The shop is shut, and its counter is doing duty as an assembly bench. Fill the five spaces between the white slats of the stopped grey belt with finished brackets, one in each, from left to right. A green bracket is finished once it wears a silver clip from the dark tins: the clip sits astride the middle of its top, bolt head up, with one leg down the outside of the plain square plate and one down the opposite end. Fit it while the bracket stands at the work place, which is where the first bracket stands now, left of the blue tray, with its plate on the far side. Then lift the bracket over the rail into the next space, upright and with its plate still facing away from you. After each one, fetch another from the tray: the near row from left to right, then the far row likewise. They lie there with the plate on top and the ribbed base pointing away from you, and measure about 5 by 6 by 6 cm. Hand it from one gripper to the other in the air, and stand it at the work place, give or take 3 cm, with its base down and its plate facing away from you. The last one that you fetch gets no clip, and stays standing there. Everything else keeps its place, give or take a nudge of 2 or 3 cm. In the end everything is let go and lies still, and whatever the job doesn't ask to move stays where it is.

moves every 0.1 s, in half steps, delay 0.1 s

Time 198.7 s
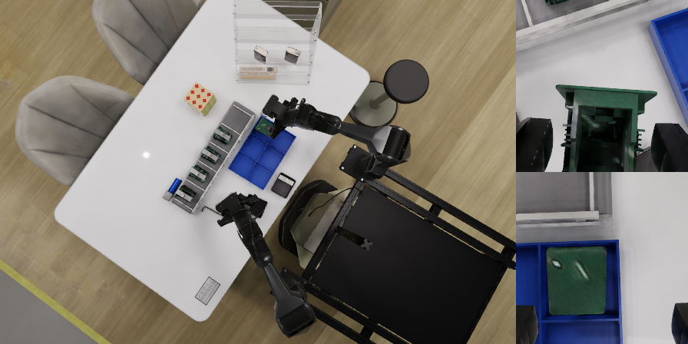C587 R514763311463591520553503585069 L477764236469587539581502559050

L476514525504470507490
L475520524503464508490
L474520519502462506490
L472518519502462506490
L472516519500462507490
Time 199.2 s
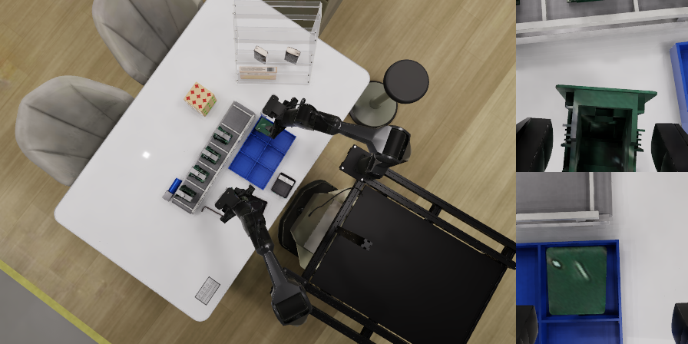C587 R514763311463591520553503585069 L474770240460586531564501577050

L474520515501464509490
L474524512499466510490
L480532506499480510490
L483538504499492510490
L486532500498500511490
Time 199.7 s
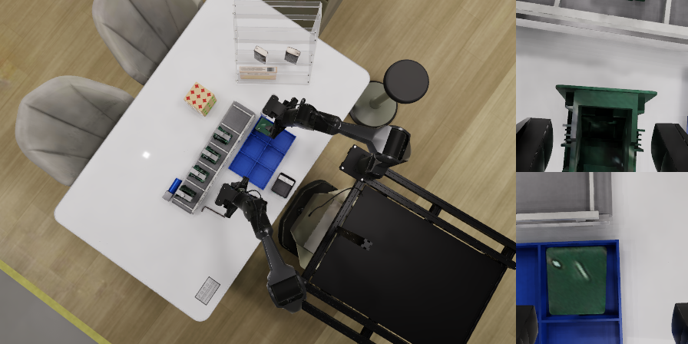C587 R514763311463591520553503585069 L472778244455586522544500590050

L488528496497504509490
L491520494497506509490
L490514492497506509490
L490504492495506511490
L489496491495504511490
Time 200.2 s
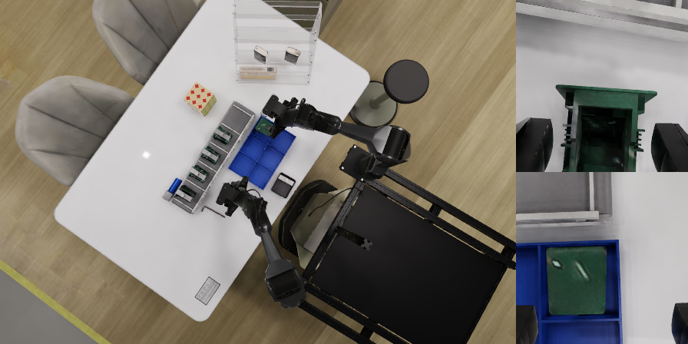C587 R514763311463591520553503585069 L472786244455586523543499590050

L489490491495504511514
L489490491495504511514
L492490491495506511511
L492490491494506509500
L492490491494506509500
